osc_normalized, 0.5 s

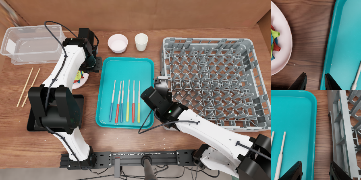R 305 -73 118, 71 -5 -70, -4 -100 3, 31. L 427 240 111, 13 6 -99, 3 -100 -6, 23. Camera 70 35 793, 33 0 -94, -2 -100 -1

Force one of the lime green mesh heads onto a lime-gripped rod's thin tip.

[-0.052, 0.253, -0.112, -0.004, -0.009, 0.002, 0.34, 0.197, 0.329, 0.038, 0.021, -0.043, 0.024, 0.51]
